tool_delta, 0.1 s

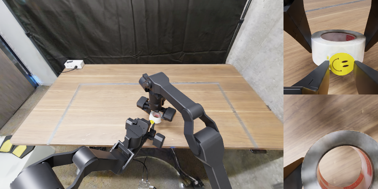R 63 556 377, 7 100 3, 85 -4 -53, 61. L 37 547 329, 50 29 82, 85 0 -52, 21. Camera 641, -1 72 69, 100 2 0

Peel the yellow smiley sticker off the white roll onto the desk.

R500500500500500500489 L499500489500500500495
